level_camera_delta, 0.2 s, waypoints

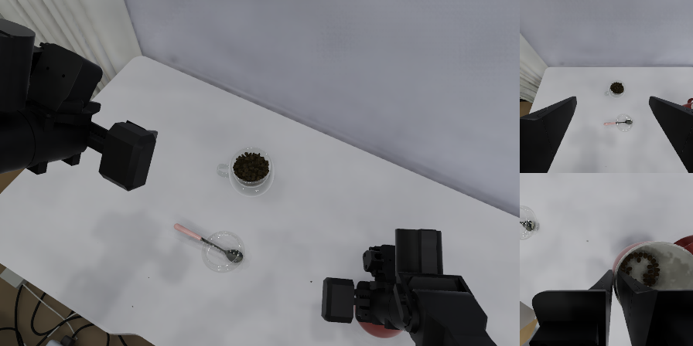R 174 703 167, -15 94 31, 98 17 -4, 3. L -170 408 310, 38 67 64, 87 -2 -50, 86. Camera 823, 0 86 51, 100 0 0

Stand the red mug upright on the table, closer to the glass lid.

R501497502501501500497
